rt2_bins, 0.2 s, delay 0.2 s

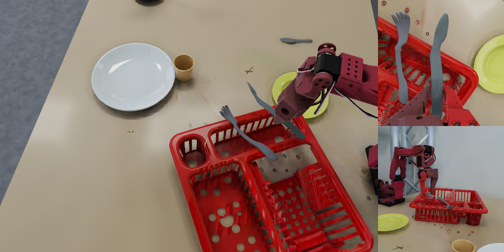R 225 -63 100, 10 -4 -99, -63 -78 -3, 15. Camera 380 212 568, 3 -45 -89, -100 -7 0

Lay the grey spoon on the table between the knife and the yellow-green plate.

0 120 107 125 120 125 142 255
